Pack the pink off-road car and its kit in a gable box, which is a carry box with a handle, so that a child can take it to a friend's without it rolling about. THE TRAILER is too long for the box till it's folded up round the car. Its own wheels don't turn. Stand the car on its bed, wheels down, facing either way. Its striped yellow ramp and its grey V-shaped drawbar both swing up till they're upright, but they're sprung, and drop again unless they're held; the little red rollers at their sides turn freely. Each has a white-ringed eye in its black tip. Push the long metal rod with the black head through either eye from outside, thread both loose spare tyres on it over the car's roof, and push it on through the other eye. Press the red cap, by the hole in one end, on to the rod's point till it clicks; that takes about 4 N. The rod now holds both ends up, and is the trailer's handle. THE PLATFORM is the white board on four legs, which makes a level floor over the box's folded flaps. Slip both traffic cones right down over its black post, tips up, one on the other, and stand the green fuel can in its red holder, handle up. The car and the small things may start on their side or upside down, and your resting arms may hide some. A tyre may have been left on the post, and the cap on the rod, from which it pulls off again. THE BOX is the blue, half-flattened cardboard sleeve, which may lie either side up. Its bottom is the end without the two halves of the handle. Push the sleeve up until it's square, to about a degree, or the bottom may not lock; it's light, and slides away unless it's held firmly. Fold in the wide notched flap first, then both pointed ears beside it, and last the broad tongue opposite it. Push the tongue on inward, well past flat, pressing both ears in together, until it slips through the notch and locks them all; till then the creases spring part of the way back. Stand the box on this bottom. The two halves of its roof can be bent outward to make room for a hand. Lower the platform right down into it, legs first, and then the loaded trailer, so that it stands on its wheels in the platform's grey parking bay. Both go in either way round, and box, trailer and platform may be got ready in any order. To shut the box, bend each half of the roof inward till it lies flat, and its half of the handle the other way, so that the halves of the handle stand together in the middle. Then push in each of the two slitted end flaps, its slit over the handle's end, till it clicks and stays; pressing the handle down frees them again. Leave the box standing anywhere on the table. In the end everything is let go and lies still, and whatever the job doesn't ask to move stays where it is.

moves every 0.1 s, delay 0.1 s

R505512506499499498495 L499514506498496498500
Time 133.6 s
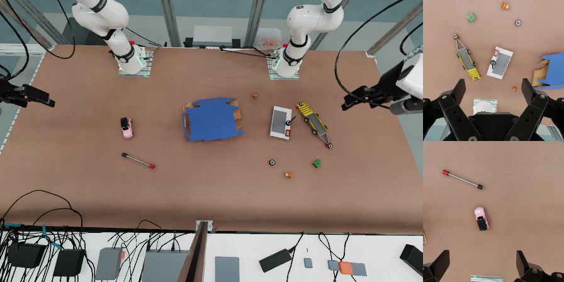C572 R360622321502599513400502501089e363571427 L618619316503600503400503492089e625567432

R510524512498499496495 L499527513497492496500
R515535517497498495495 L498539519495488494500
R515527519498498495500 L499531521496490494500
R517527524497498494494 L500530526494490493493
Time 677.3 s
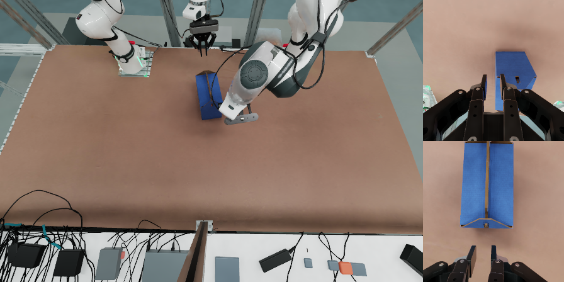C572 R491670425505597474401501484024e377564461 L523671344496597526402501483024e601579416

R502501500 L499497502
L499498502
L500499502
L501499502
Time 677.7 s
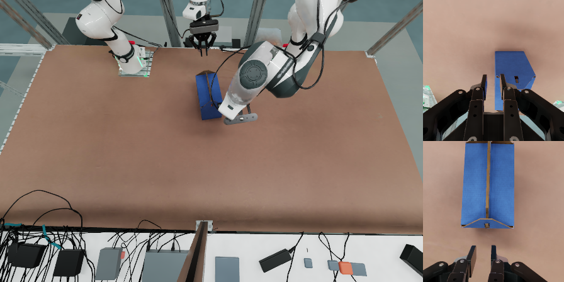C572 R491670425505596474401501484024e377564461 L523671344496597526401501483024e600579416

L502499501
L502499501
L502499501
L502499501
R501515499 L490504508
R502530499 L479508514
R502544499500501501500 L468512521
R502539497 L471513517
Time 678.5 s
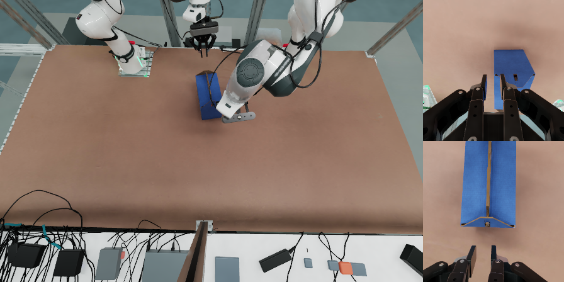C572 R491674426506597475402502483024e378564460 L520671347497596526401501484024e599579417

R503540493498502501500 L467517516
R504540491497502500500 L465520515499498501500
R504542490496502500500 L461521516
R503544487497502500500 L467528514
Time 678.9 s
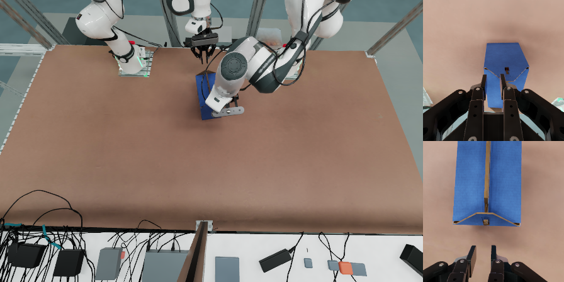C572 R491686426505597477401501483024e384566456 L511674354497596526401501485024e596580417

R504545485497502500500 L474534511
R504534482498502500500 L484537506
R505523480498502500500 L491538504
R504511482497502500500 L496528502
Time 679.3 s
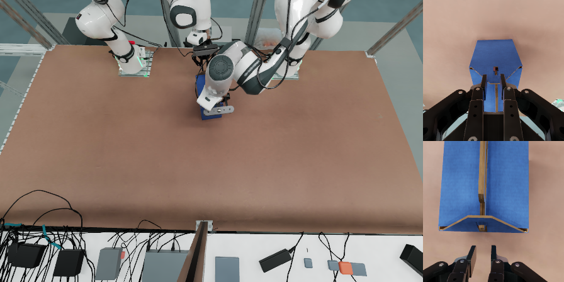C572 R491698424504597477401501484024e390568452 L504682358497596526401501486024e593583417

R505503486496501499500 L497519506
R506499489496501499500 L496512511
R506498491496501499500 L495508515
R505498491497501499500 L495507517
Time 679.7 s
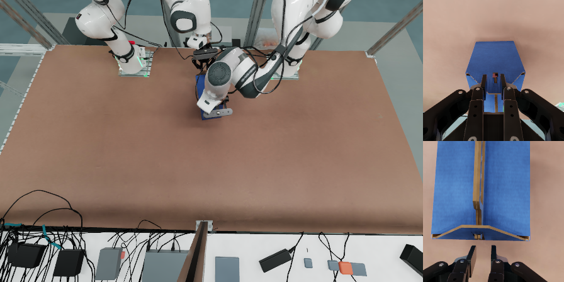C572 R491700422505597477401501484024e392569450 L503687359497596527401501486024e592584416

R505498492497501499500 L497505515
R504499493 L499504513
R503500494 L501504512
R502502497 L501504512
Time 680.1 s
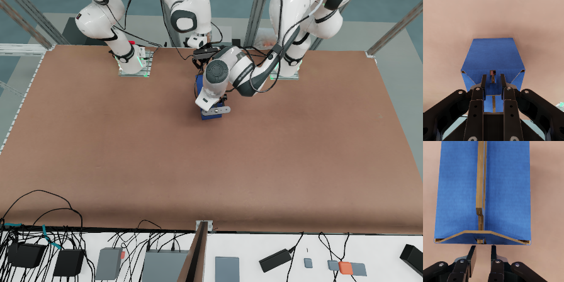C572 R492700421505597475401501484024e392569450 L502689362497596526401501486024e591583417

R501502498 L501505513
R501502500 L500506513
L500506512
L501504510
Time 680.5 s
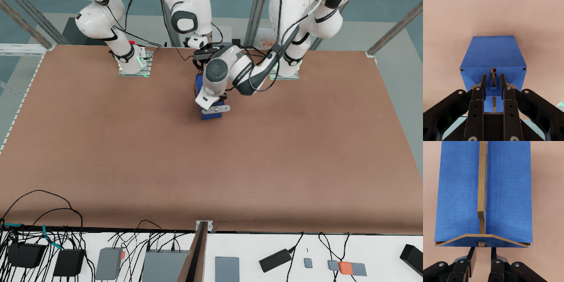C572 R493700420505597474401501484024e393569449 L502690365497596526401501486024e591583417

L501503507
L501501505
L501501505
L501501505
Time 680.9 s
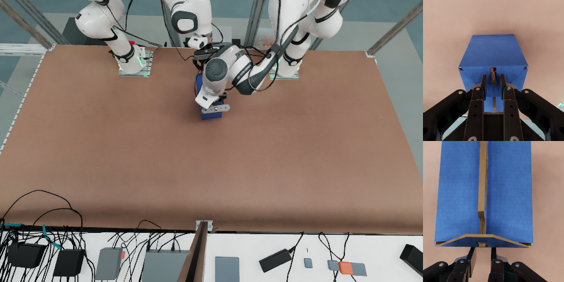C572 R493700420505597475401501484024e393569449 L501690366497596526401501485024e591583418

L502501505
L502500504
L501500504
L501501503
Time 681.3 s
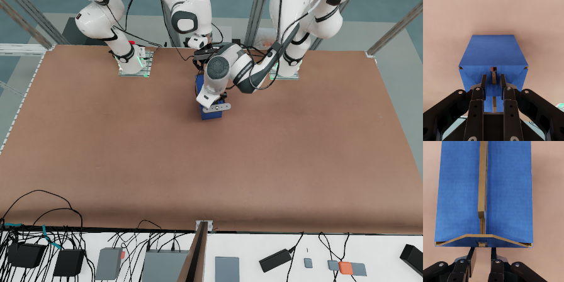C572 R493700420505597475401501484024e393569449 L502690366496597525401500483024e592582419

L500502502
L500502502
L500502502
L500502502
L500502502
L500502502
L500502502
L500502502
L500502502
R498491507 L501497494
R497484514 L502491486
R496469516500500501522 L504487481
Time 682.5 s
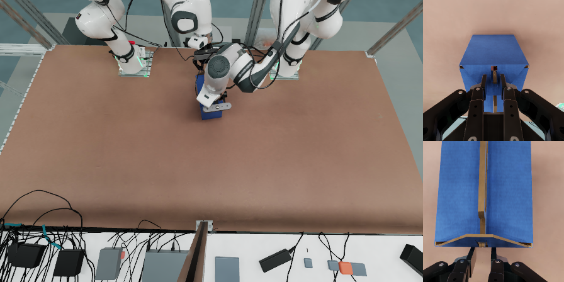C572 R493700420505597474401501484024e392569450 L502690366496597525401500483024e593581419

R494456516500501501522 L504484475
R492446516500501501522 L503481469
R491454515501500501510 L501483469
R490445513501499502521 L513469463499502501517
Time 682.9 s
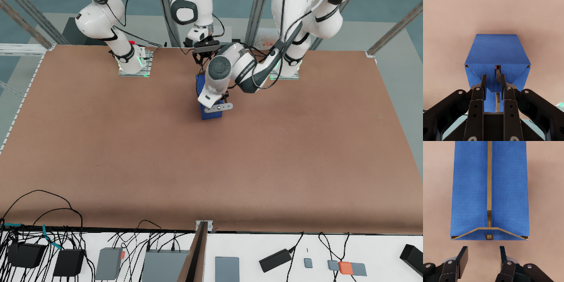C572 R494690422506596473401502486046e388567453 L504688365497596527402502482024e593581419

R490436512502499502521 L525456458499502501517
R491435511503499502540 L535455461498502502532
R493437510503498502529 L542457467498502502519
R493444510503498502521 L545462477497502502516
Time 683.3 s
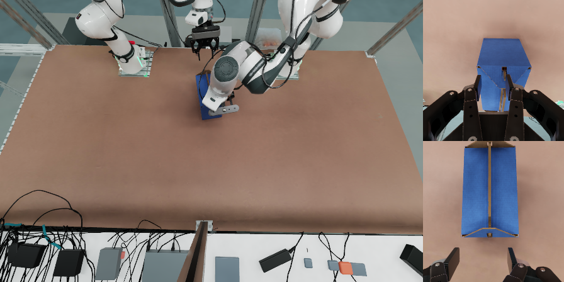C572 R493672421506596471401502486073e380565459 L510680359498596528402503482049e596580419

R493460512504498502511 L537471485497503502500
R494478513505498502500 L540477492497503502515
R494491513505498502500 L544481496498503502515
R494499513505498502500 L549482497498503502514
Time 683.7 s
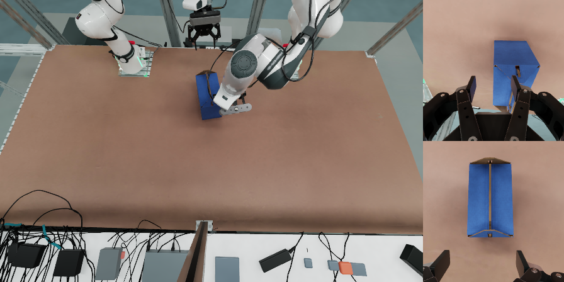C572 R493660421506595470401502486088e376564462 L520673356497596528402503482066e601576422

R494501513505498502500 L544483496497502502500
R494501513505498502500 L540483495497502502516
R494501513505498502500 L535484495497502502516
R495500511504499501500 L531485495497502502514
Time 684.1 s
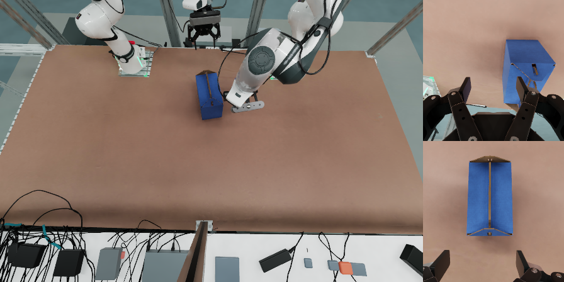C572 R493660422505596472401501486088e376564462 L531670358498596528402503482081e606572427

R497498508 L527486494497502502500
R497497505 L524487493497503502500
R498497503 L520488492497503502500
R498499501 L518488491497503503500
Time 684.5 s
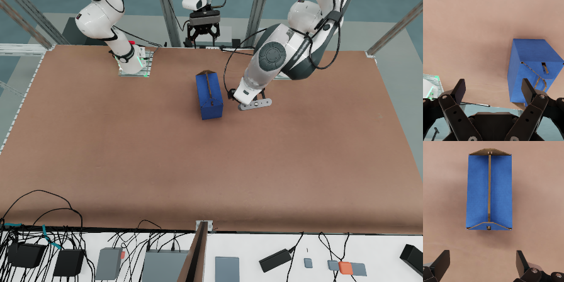C572 R492660424505597475401501485088e375564463 L538669360498596528402503482089e609569431

L517488490497502503500
L517488490497502502500
R499502499 L517488489497502502500
R499502499 L514488489497503502500
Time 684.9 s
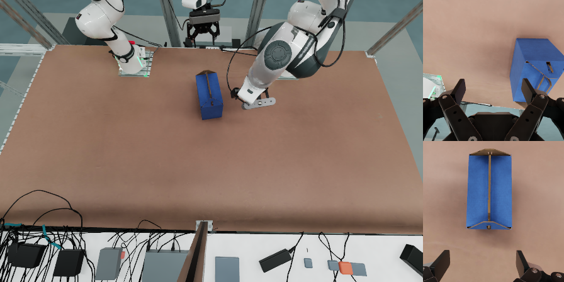C572 R492659424505597474401501485088e375564463 L541669360498596528402503482089e611568433

R499502499 L511488489497503502500
L509489489497503502500
L508489489497503502500
L508490488497502502500
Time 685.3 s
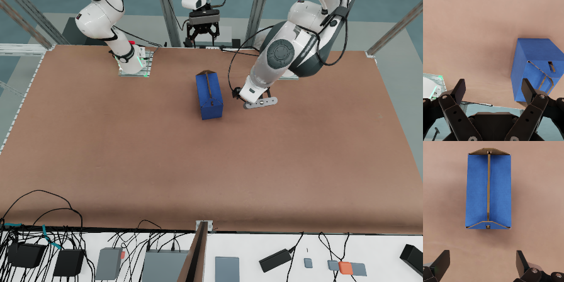C572 R492660424505597475401501485088e375564463 L542668360498596528402503482089e612568434

L508490488497502502500
L507491489497502502500
L504493492
L501496495
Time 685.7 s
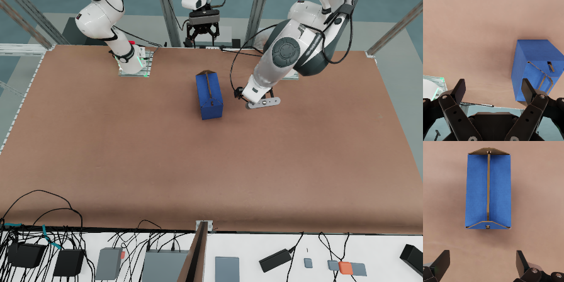C572 R491660424504597475401501485088e375564463 L544666358496596527401501483089e613568434

L499500498
L499502499
L499503499
L499503499
L499503499
L499503499
L499503499
L499502498
L499502498
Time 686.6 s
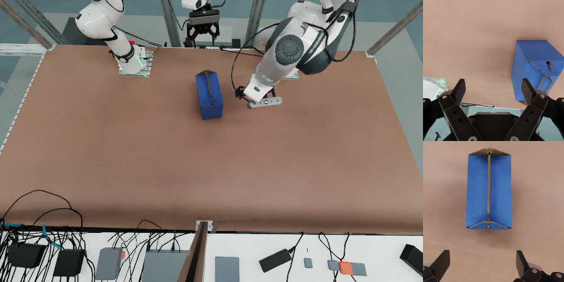C572 R492659424505597474401501485088e375564463 L544665358496597526401500484089e613567435

L499501499
L499501499
hold
hold
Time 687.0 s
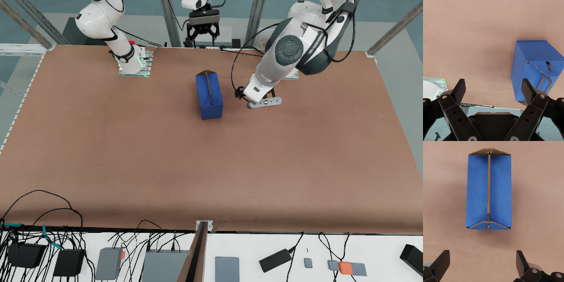C572 R492660424505597474401501485088e375564463 L544665358496597526401500484089e613567435

hold
hold
hold
hold
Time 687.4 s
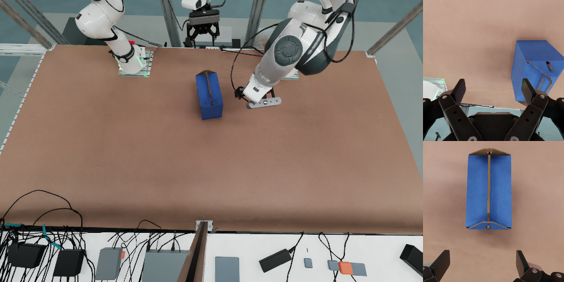C572 R492660424505597474401501485088e375564463 L544666358496597526401500484089e613567435

hold
hold
hold
hold
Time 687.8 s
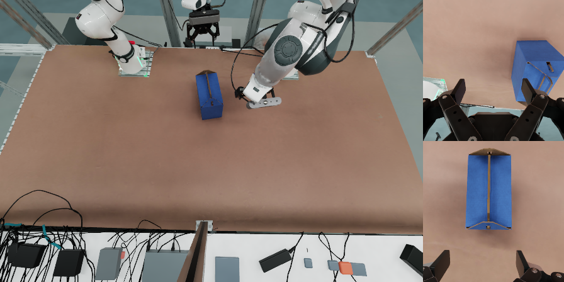C572 R492660424505597474401501485088e375564463 L544666358496597526401500484089e613567435

done
